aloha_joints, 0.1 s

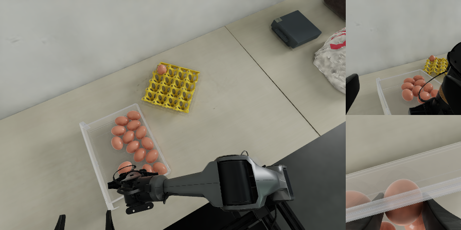R joints 66 124 -85 -19 44 -85, 236 97 34, 30 9 -95, 27 95 18, 42. L joints 9 0 0 99 -32 -94, 167 205 247, 92 -39 -1, -39 -91 -11, 99. Camera 117 -13 755, 35 -17 -92, -46 -89 -1
[0.162, -0.006, -0.004, 1.733, -0.565, -1.647, 1.00, 1.149, 2.166, -1.480, -0.335, 0.760, -1.482, 0.43]

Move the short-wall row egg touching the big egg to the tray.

[0.162, -0.006, -0.004, 1.733, -0.565, -1.647, 1.00, 1.148, 2.157, -1.476, -0.332, 0.760, -1.485, 0.36]
